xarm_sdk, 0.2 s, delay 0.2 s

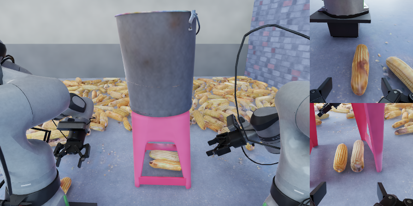R 422 -204 103, 21 82 -53, 97 -25 -1, 88. L 287 396 79, -85 -1 -53, -2 100 1, 88. Camera -415 4 617, 94 4 -33, 4 -100 0
right.set_servo_cartesian([421.7, -204.1, 102.9, -179.3, -58.1, 74.6])
right.set_gripper_position(850)
left.set_servo_cartesian([287.2, 396.4, 78.6, 178.9, -58.0, -178.0])
left.set_gripper_position(850)

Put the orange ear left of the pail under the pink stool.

right.set_servo_cartesian([421.9, -204.4, 102.8, -179.4, -58.1, 74.7])
left.set_servo_cartesian([291.2, 399.2, 77.5, 180.2, -58.1, -179.6])
